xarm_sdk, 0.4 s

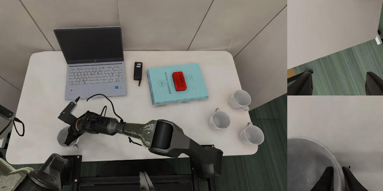R 161 271 78, 7 55 -83, 88 -44 -21, 8. L 171 564 240, 41 63 -66, -36 -55 -75, 54. Camera -8 1 864, 38 -6 -92, -4 -100 5
right.set_servo_cartesian([160.9, 271.0, 77.7, -166.0, -30.7, 56.2])
right.set_gripper_position(70)
left.set_servo_cartesian([170.7, 563.6, 240.3, -131.1, 0.1, -33.3])
left.set_gripper_position(456)

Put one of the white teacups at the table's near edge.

right.set_servo_cartesian([161.6, 278.4, 72.3, -165.1, -32.9, 55.5])
right.set_gripper_position(0)
left.set_servo_cartesian([170.6, 563.6, 240.2, -131.0, 0.2, -33.1])
left.set_gripper_position(458)
